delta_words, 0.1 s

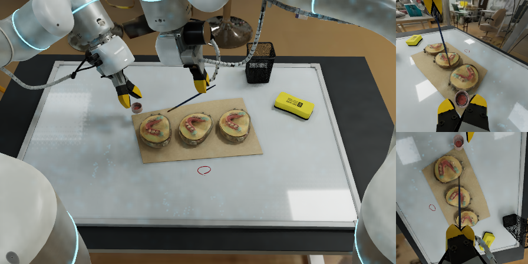R 17 666 695, 21 98 -6, 25 0 97, 3. L -175 764 741, 50 77 -40, -63 0 -78, 30. Camera 838, 0 77 64, 100 0 0

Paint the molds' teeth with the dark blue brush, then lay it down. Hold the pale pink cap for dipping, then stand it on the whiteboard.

R right 40 up 27 away 8 cw 3 close 3 L right 0 close 30
